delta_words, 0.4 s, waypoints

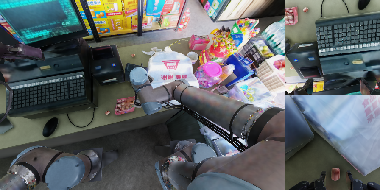R 33 711 293, 9 99 10, 74 0 -67, 42. L -368 328 270, -5 86 51, -100 -1 -9, 87. Camera 766, 4 92 40, 100 -5 0

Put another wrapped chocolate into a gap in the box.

R down 22 tipaway 0 close 14
